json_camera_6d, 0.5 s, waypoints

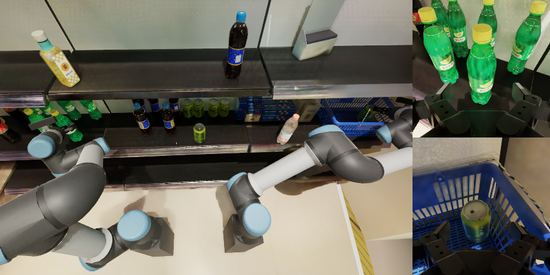R 995 -151 1092, 23 -26 94, 95 27 -16, 85. L -709 -42 949, -40 -27 87, 88 -39 28, 85. Camera 960, 2 -57 -82
{"right": {"position": [0.995, -0.151, 1.092], "rotation": [0.208, -0.927, -0.313, 0.950, 0.267, -0.161], "gripper": 0.085}, "left": {"position": [-0.709, -0.042, 0.949], "rotation": [-0.268, -0.877, -0.398, 0.875, -0.394, 0.280], "gripper": 0.085}}

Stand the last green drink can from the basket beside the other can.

{"right": {"position": [1.005, -0.166, 1.187], "rotation": [0.207, -0.944, -0.257, 0.955, 0.252, -0.156], "gripper": 0.085}, "left": {"position": [-0.709, -0.042, 0.949], "rotation": [-0.269, -0.877, -0.398, 0.876, -0.395, 0.279], "gripper": 0.085}}
